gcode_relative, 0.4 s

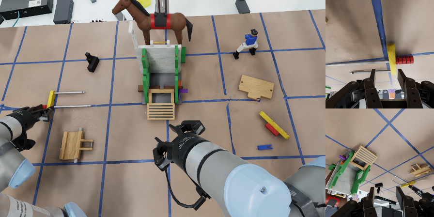R 332 -4 269, 53 41 -75, -67 74 -7, 43. L 524 478 54, 69 -10 -72, 16 99 2, 43. Camera 175 -20 791, 40 4 -91, -2 -100 -5

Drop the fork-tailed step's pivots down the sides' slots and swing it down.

T1 G91 G1 X0.0 Y0.0 Z0.0 A0.0 B0.0 C0.0 S43.9
T2 G91 G1 X-13.0 Y-12.9 Z0.3 A1.0 B1.0 C-7.3 S43.5
